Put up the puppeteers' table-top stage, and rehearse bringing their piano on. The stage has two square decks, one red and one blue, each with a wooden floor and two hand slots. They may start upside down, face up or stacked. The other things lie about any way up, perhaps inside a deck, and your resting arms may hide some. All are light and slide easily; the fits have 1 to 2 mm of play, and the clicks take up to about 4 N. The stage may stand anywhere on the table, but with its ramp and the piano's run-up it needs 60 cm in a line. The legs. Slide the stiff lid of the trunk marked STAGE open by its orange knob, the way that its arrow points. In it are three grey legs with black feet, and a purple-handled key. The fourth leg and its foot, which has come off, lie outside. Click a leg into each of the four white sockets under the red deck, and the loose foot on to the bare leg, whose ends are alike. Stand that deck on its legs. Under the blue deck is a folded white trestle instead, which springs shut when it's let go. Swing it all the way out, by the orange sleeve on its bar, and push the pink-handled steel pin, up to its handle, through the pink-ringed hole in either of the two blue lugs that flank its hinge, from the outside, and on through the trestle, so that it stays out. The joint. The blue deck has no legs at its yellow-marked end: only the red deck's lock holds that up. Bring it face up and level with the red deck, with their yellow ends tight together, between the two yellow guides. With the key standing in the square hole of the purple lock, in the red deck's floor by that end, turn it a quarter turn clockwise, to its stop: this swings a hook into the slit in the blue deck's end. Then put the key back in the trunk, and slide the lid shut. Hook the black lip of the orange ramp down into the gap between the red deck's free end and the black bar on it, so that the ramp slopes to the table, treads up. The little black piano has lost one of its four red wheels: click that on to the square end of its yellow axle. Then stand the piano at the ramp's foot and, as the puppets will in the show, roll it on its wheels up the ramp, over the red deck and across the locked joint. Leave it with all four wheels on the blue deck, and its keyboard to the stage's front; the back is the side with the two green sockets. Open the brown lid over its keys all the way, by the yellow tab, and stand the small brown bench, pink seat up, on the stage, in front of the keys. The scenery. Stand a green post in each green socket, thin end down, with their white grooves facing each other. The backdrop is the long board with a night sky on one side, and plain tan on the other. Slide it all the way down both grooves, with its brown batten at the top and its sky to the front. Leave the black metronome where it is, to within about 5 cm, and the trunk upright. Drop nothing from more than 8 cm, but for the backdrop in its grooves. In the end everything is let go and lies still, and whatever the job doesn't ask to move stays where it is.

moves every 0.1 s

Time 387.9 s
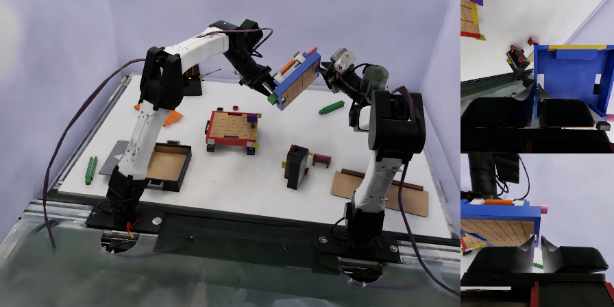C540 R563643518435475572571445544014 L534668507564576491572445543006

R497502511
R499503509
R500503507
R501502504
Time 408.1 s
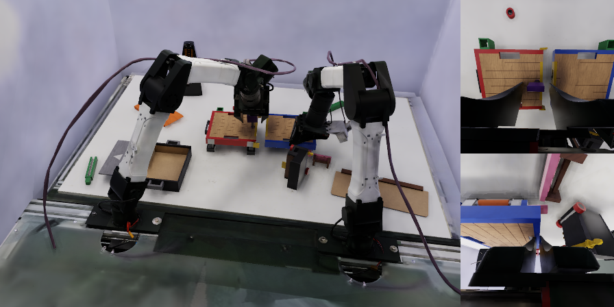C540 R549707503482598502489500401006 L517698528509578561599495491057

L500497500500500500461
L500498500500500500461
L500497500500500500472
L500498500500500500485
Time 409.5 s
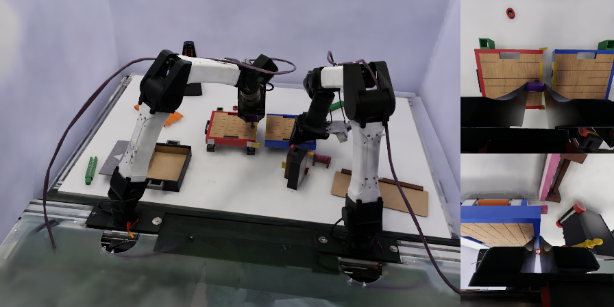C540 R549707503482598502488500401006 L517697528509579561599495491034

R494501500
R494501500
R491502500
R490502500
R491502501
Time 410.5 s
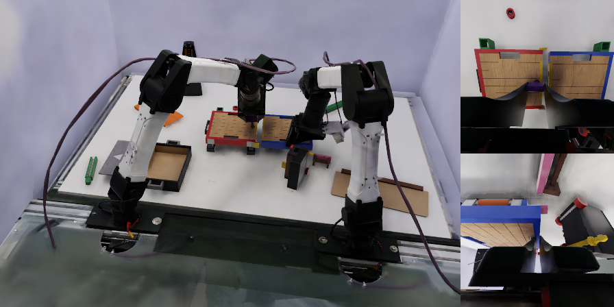C540 R546707502482598502489500401006 L517697528509579561599495491034

R498502503
R498502502
R499502502
R499502503
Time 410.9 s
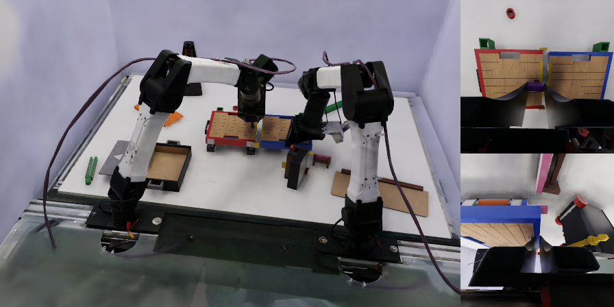C540 R546707502482598502489500401006 L517697528509579561599495491034

R500502503
R500501503
R500501502
R500501502
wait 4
R497500502
R495500502501501500495
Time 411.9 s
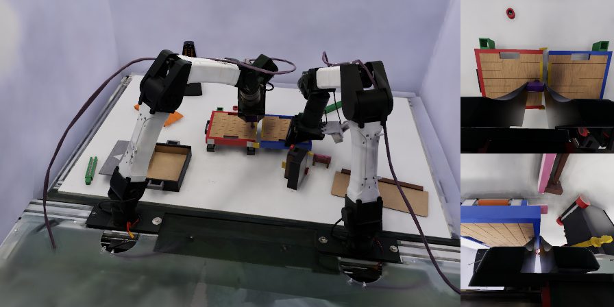C540 R546707503481598502488500401006 L517697528509579561599495491034

R493500502
R492500501
R492499500
R493499501
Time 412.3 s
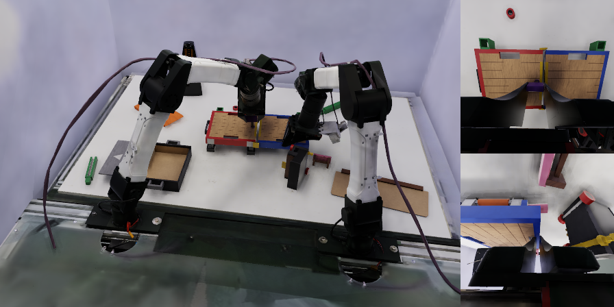C540 R543707503481598503488500401006 L517697528509579561599495491034

R494499501
R494499501
R494499501
R493499501
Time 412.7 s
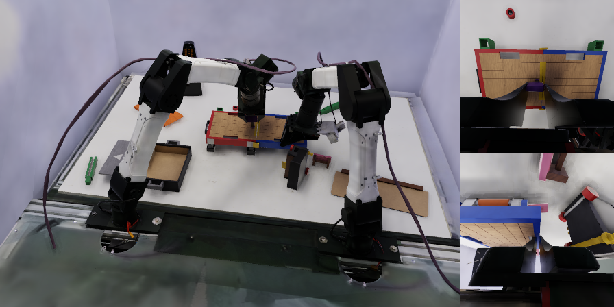C540 R542707503481598503488500401006 L517697528509579561599495491034

R495499500
R496499500
R497499500
R497499500
R497499500
R497499500
R498499500
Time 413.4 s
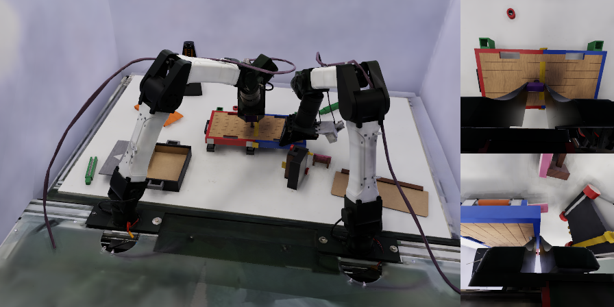C540 R541707503482598503487501401006 L517697528509579561599495491034

R498499500
hold
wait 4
L501499500500505500490
L501499500500511500490
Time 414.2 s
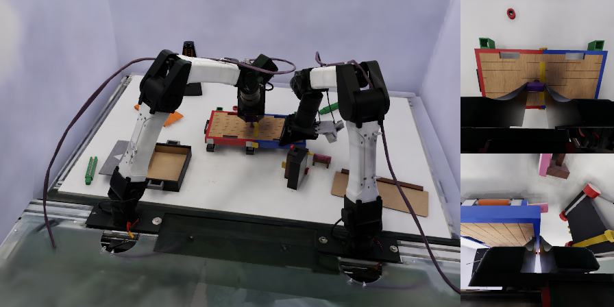C540 R541707503482598503487501401006 L517697528509579561599496490034

L502499500500519500490
L503500500500524499490
L504501499501527499490
L504503499501529499490
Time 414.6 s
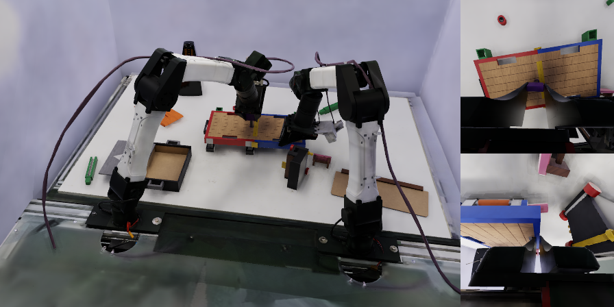C540 R541707503482598503487501401006 L517696528521579558596496471034

L505504499501530500490
L505504499501531500490
L505504498501531500490
L505504498501531499490
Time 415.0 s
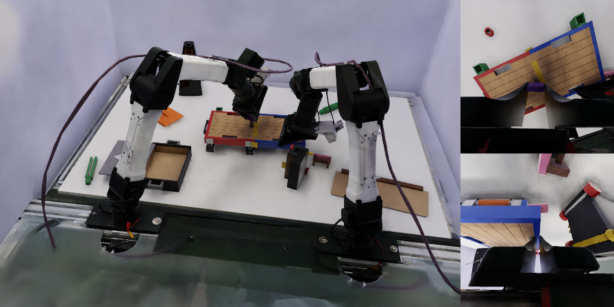C540 R541707503482598503487501401006 L517696528535579550585496447034

L505505497501531499490
L504505497501531499490
L504505497501531499490
L504505497501532499490
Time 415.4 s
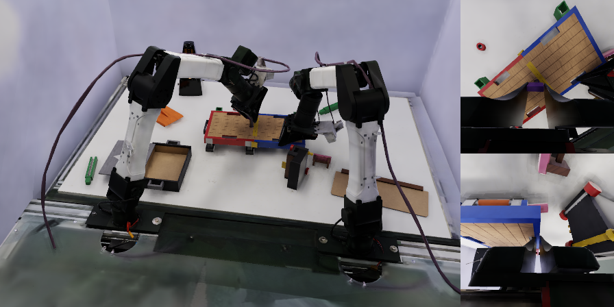C540 R541707503482598503487500401006 L517696528546579540570496429034

L504505497501532500490
L505506497500532500490
L506506497499532500490
R502501499 L508508497499532499490
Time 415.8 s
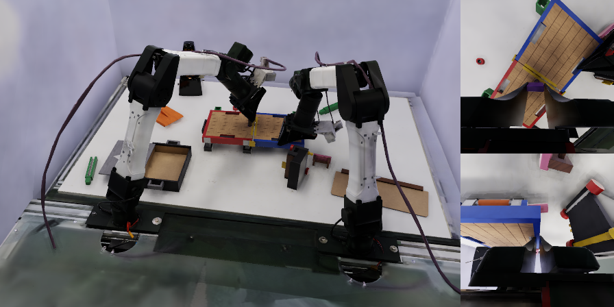C540 R540707504480598503488501401006 L517695528555580526546497412034

R503501499 L508508495498533499490
R502501499 L508508495498533498490
R502501499 L507508494498533498490
R501501498 L506508493498533498490
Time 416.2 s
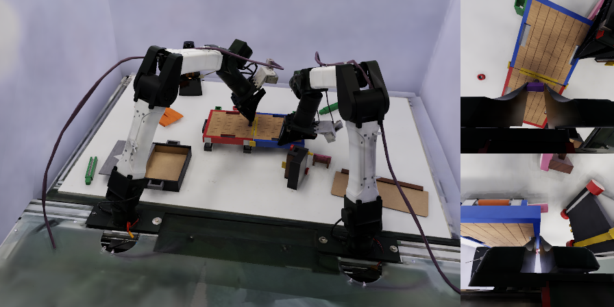C540 R540707504481598503488501401006 L517695528558580510521497402034

R501501498 L505508493498533498490
R501501498 L505508493497532497490
R501501498 L504508492497532497490
R501501497 L503508492497532497490
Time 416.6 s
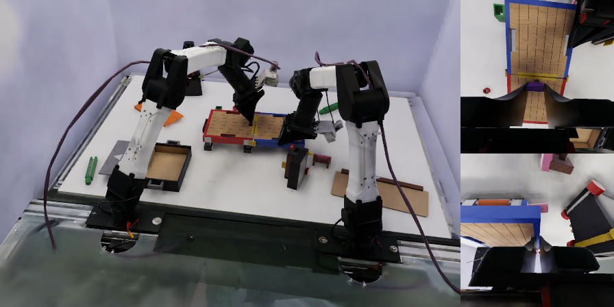C540 R540707504481598504487501401006 L518696528558581494494497400034

R500500497 L502508491496532497490
R500500497 L501508490496533497490
R500500496 L500508488496526497490
R501501496499496500495 L498508486496519497490
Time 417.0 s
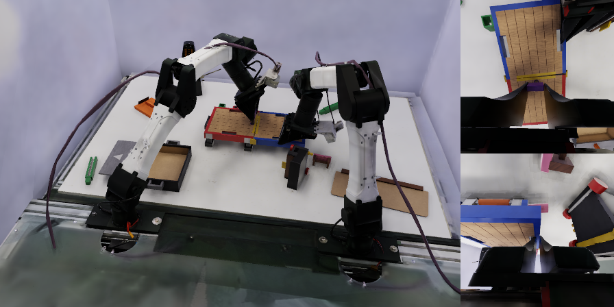C540 R541707505481598505483502401006 L520695529556581483474497404034

R500501495499495500495 L496508486496513497490
R500501496500496500495 L496508488495510498490
R500501497500496500495 L498508489495508498490
R500500497 L498507491496507497490
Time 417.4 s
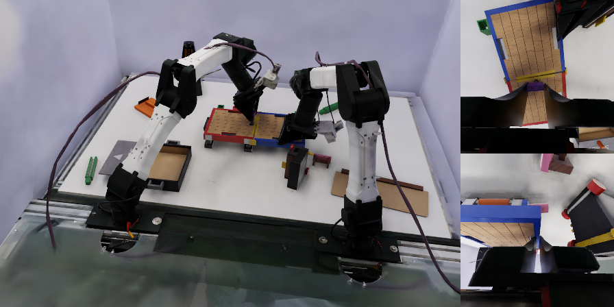C540 R541707504481598504486501401006 L519695528555581479468497405034

R501501498 L499508492496507497490
R500501498 L500507493497506498490
L501507493497504499490
L502507494497502500490
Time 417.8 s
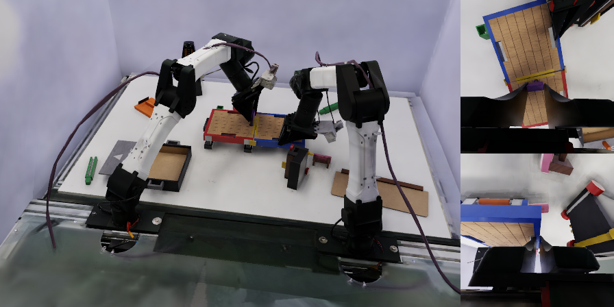C540 R541707504481598504487501401006 L518696527556579476463497407034

L501507496
L500507497
L500507498
L500507498
